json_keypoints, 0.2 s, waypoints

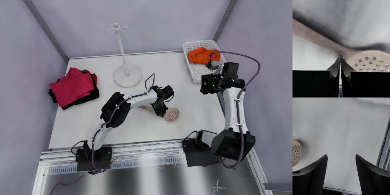R 268 -356 200, 61 12 -78, 17 -98 -1, 50. L 205 -110 15, 5 -11 -99, 33 -94 12, 0. Camera -162 9 932, 48 -3 -87, -8 -100 -1
{"right": {"points": [194.4, -369.7, 293.4, 261.8, -321.0, 200.0, 274.0, -390.4, 199.2]}, "left": {"points": [199.3, -96.0, 134.5, 208.4, -119.0, 16.6, 201.8, -100.3, 14.2]}}

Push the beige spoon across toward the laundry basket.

{"right": {"points": [194.3, -368.6, 293.6, 261.8, -320.6, 199.9, 274.0, -390.0, 199.7]}, "left": {"points": [205.6, -102.8, 133.8, 214.0, -125.9, 15.9, 207.0, -107.3, 13.5]}}
